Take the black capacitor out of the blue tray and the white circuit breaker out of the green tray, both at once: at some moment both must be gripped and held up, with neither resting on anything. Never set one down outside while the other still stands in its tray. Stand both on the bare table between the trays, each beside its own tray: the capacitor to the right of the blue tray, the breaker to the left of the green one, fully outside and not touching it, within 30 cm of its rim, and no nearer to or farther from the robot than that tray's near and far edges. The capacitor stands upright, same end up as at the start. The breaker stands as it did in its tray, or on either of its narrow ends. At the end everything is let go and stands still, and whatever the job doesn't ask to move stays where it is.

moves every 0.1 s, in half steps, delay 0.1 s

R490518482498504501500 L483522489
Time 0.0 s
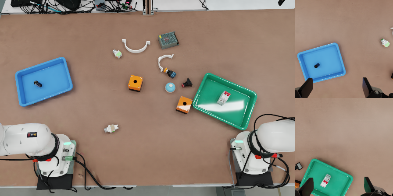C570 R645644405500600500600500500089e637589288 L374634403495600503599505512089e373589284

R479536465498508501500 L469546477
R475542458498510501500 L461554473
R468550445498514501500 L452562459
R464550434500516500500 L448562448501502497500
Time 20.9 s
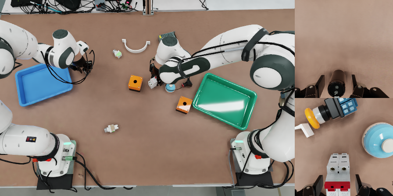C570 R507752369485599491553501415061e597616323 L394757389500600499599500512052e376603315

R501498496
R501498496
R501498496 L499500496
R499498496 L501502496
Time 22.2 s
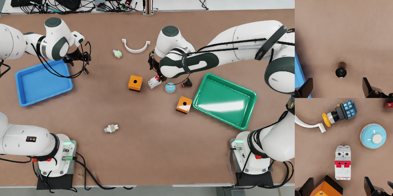C570 R507733370486599494554503416089e602608316 L393736390498600501599502513089e376595301

R502456487492504503500 L507468491496504495500
R499480485492502503500 L508492493495504493500
R499492485490502501500 L509504497495504493500
R499494485490502501500 L510506499495504493500
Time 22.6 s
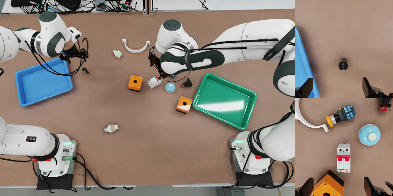C570 R508726370486599495554503416089e604605313 L392729389498600501599502513089e375592294

R499492485491502503500 L511506501495504493500
R497492486491502503500 L513504502495504493500
R497492491492500503500 L510504503496502495500
R498492494 L508504504
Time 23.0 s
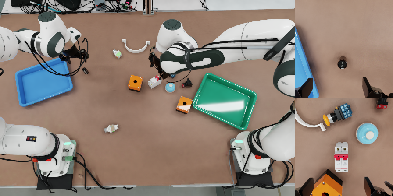C570 R508726369486599492552500415089e604605313 L393730388500600500599500512089e375592294

R497492499 L505504507
R498492501 L505502507
R498494501 L503502508
R498496501 L503502508
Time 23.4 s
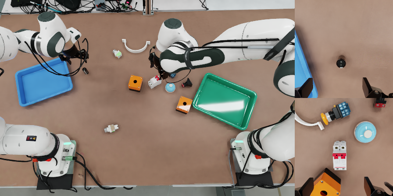C570 R508726369485598491553500415089e604605313 L393730388500600500599500512089e375592294

L501504508
L502504506
L501504504
hold
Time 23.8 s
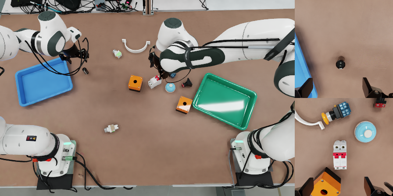C570 R508725369485598491553500415089e605604313 L393730389500600499599500512089e375592295

hold
hold
hold
hold
